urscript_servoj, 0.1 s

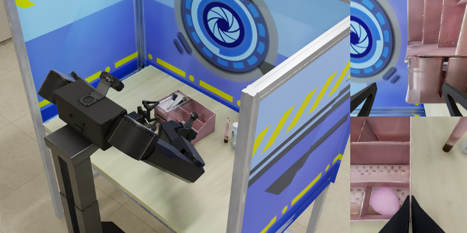R joints -40 6 73 -76 -53 -68 31, 520 -24 46, 71 -6 -70, -8 -100 0, 2. L joints 44 -40 -101 82 -39 40 -52, 488 181 108, 99 -17 0, 1 2 -100, 97. Camera -744 -1095 1513, 57 53 -63, 69 -73 0
servoj([-0.6991, 0.1127, 1.2820, -1.3269, -0.9286, -1.1881, 0.5347]) # right
rq_move(250) # right
servoj([0.7696, -0.6955, -1.7617, 1.4264, -0.6758, 0.7054, -0.9027]) # left
rq_move(7) # left

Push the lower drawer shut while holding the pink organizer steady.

rq_move(255) # right
servoj([0.7667, -0.7041, -1.7643, 1.4356, -0.6730, 0.7076, -0.8989]) # left
